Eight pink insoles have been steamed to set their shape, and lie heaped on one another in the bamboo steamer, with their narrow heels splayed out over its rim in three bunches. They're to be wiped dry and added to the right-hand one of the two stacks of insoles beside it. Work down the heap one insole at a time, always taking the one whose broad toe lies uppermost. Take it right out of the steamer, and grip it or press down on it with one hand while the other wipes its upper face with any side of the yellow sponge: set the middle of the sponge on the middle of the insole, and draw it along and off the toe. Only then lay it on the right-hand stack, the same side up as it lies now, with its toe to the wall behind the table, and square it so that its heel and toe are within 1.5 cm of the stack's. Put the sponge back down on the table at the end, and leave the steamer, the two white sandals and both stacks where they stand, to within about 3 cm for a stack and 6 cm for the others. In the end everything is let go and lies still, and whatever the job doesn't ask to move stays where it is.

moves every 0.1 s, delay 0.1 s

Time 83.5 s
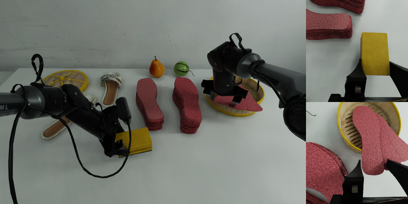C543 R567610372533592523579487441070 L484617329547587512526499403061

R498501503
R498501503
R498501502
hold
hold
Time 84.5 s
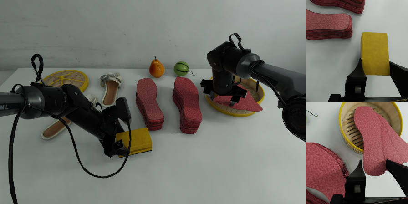C543 R567610372532592524580488441064 L484617329547587512526499403061

R500500499500500500495
R500500499500500500495
R500500499500500500495
R500500499500500500495
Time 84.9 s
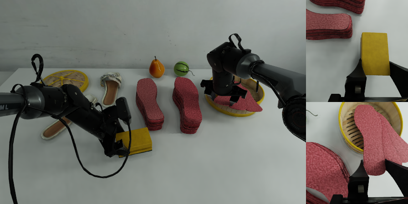C543 R567611372532592524580487442058 L484617329547587512526499403061

R500500500500500500495
R500500500500500500495
R500495500504500499507
R500490499508500499500
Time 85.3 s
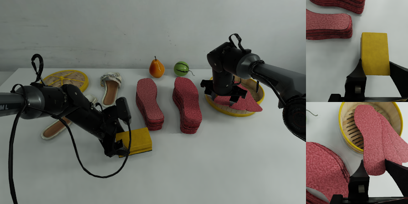C543 R567611372532591525580488442058 L484617329547587512526499403061

R500480497516500498500
R498471495522498497500
R495473482520489498500
R493479471515480499500
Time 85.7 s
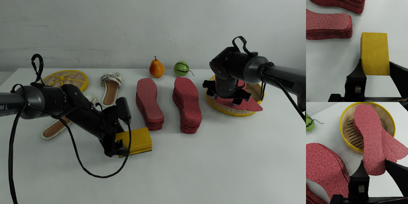C543 R567607369533586538581494442058 L484617329547587512526499403061

R490487453510469499500
R488492440507461499500
R486493432506455498500
R484493430506453498500
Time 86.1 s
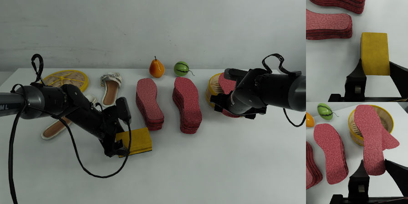C543 R566604347514582556597499477058 L484617329547587512526499403061

R484494433506455500500
R487494455505468501500
R491495462504474501500
R493494469505479501500
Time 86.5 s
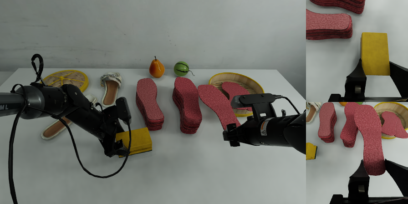C543 R562603327489580558598499520058 L484617329547587512526499403061

R494499466503477500500
R493499470504478501500
R492503462502473501500
R492502467502476501500
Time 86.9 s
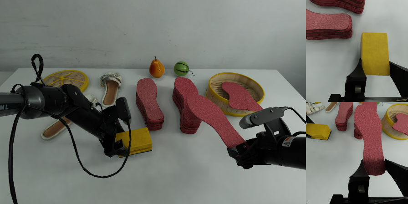C543 R561604317476579556591499541058 L484617329547587512526499403061

R490522467497471498500
R491541468494467496500
R493555476492468493500
R494559486491473493500
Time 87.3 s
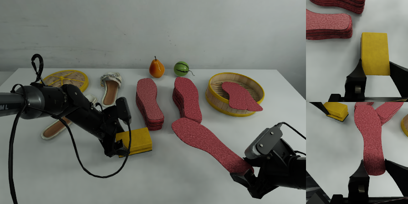C543 R559615305461583539569498572058 L484617329547587512526499403061

R497545496494485495500
R500531502498494497500
R500515504
R499506503
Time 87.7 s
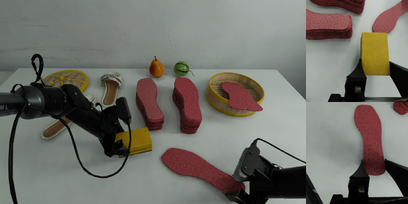C543 R559628304461587530560499580058 L484617329547587512526499403061

R499502501
hold
R499502500
R499502500
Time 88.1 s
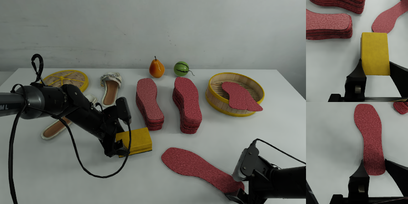C543 R559628304461587530560499580058 L484617329547587512526499403061

hold
hold
hold
hold
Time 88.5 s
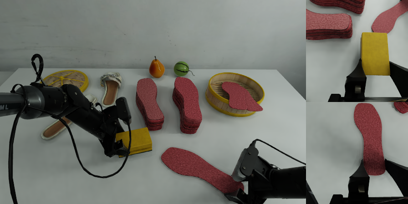C543 R559629304461587530560500580058 L484617329547587512526499403061

L508500497
L516500495
L537501488
L555501483
L570500480
L578501479
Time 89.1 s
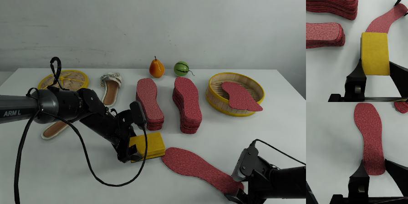C543 R559629304461587530560500580058 L500616323548587510524498403061

L581503478
L581504477
L571508481
L560511484
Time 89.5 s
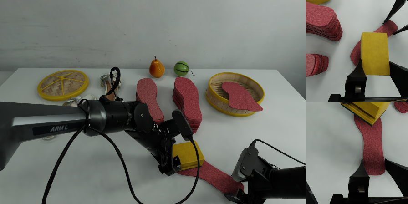C543 R559629304461587530560500580058 L526617315547588510523499403061

L537518491
L520523497
L508520501
L504516503
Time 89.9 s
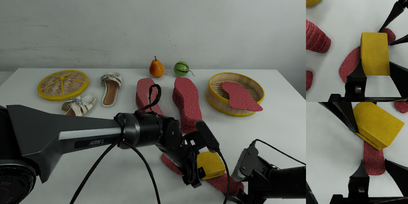C543 R559629304461587530560500580058 L535622313546588511525499403061

L496510505
L489508506
L472508513
L457507520
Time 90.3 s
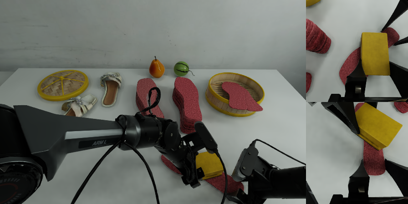C543 R559629304461587529560500580058 L534623314547588511524499403061

L446508526
L443508527
L442508525
L442507523
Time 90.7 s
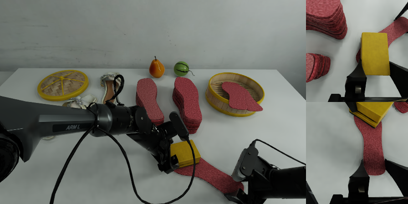C543 R559629304461587529560500580058 L515623325548587514526501404061

L441503520
L441500518
L443491506
L448483495
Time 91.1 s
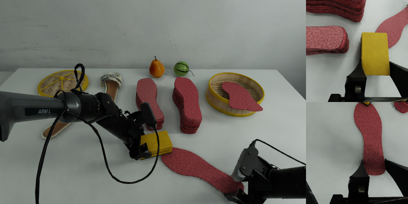C543 R559629304461587529560500580058 L497623332547587513526500404061

R499492501501500502500 L462483489
R499486501503500504500 L474487488
R495469511505502507500 L487495491
R492455522507505508500 L494500493
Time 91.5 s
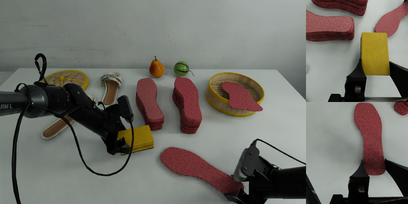C543 R558627304459586530559501581058 L485616331548587513527500404061

R488443536507511510500 L498503495
R485438542507514510500 L499503496
R481445553505522508500 L499503496
R478453560502529506500 L499503496
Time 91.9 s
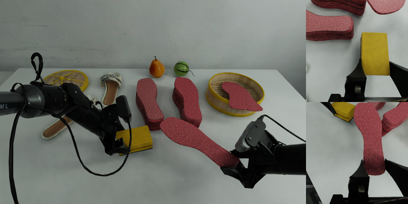C543 R554610315454579540567502574058 L484616330548587513526500403061

R483472559499533503500 L499503497
R488484552499530502500 L499502498
R489491546498528501500
R489491542500525501500
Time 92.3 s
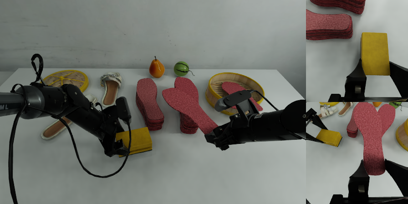C543 R547603331466580549586506550058 L484617329548587512526499403061

R487492548499529502500
R489491541501523502500
R485492547499528503500
R484497545497527503500
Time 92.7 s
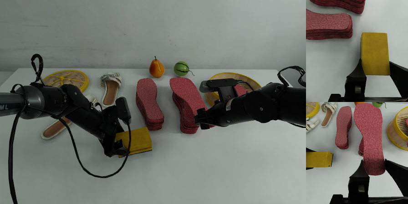C543 R543603344482583553597507523058 L484617329547587512526499403061

R484502545496529504500
R491505529497518502500
R495505515498509502500
R497503507500503501500
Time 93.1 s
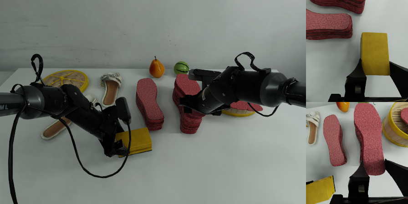C543 R539607355495586550600508496058 L484617329547587512526499403061

R497500506
R497496505502501502500
R497493505503500502500
R497492505503500502500
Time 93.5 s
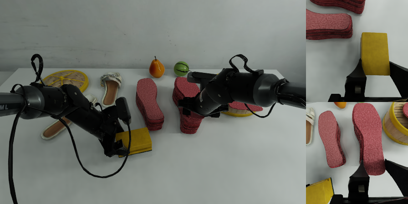C543 R539609356496588548600508494058 L484617329547587512526499403061

R497492505503500502500
R497492505503500502500
R497492505503500502500
R497493504503500502500
R497494504
R498495503
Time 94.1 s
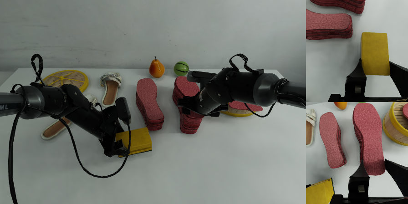C543 R539609356495587549599509494058 L484617329547587512526499403061

R499495502
R499496501
R500497501
R500498501
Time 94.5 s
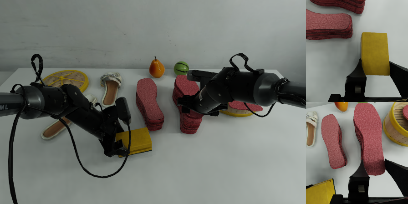C543 R538608357495586550599509494058 L484617329547587512526499403061

hold
hold
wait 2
R500499500500500500514
R500498500500500500514
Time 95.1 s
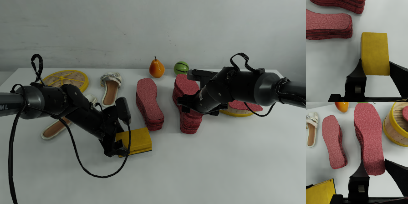C543 R538607357495586550599510494063 L484617329547587512526499403061

R501493500499500500508
R502488499
R517488501495503498500
R531491503492506496500
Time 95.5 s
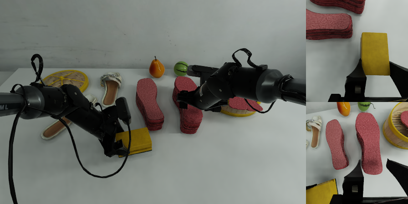C543 R538603359494585552599510495070 L484617329547587512526499403061

R553499507487511494500
R567505510484514493500
R575511511481515493500
R577515510479516493500
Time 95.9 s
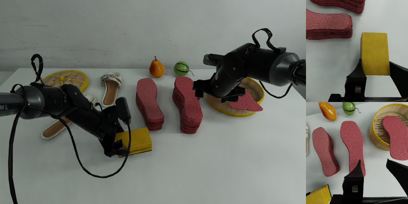C543 R557599364506590543598503480070 L484617329547587512526499403061

R567515507480514495500
R556514504482512497500
R534517499485507499500
R517519495487504501500
